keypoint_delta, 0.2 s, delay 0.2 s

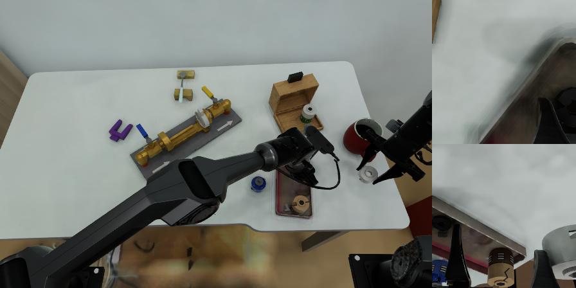R 353 615 254, -34 91 -26, 61 0 -79, 40. L 209 707 307, 29 94 18, 52 0 -85, 37. Camera 728, -3 87 48, 100 3 0

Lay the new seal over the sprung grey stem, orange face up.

R500500500524500469476499532 L496469501501502494497502502
